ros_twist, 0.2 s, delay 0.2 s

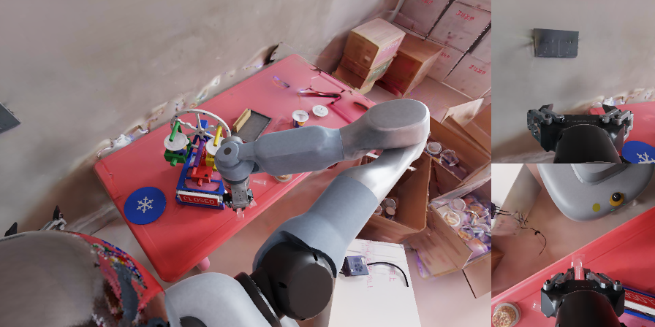R 273 -293 62, -1 -1 -100, 45 89 -1, 18. L 532 191 220, 94 -17 -28, -17 -98 4, 104. Camera -22 -100 883, 44 -33 -83, -59 -81 0

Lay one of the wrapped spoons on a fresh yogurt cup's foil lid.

right_twist: {linear: {x: 0.004, y: -0.008, z: 0.007}, angular: {x: 0.01, y: -0.02, z: 0.00}}
right_gripper: {position: 0.000}
left_twist: {linear: {x: 0.000, y: 0.000, z: 0.000}, angular: {x: 0.00, y: 0.00, z: 0.00}}
left_gripper: {position: 0.104}
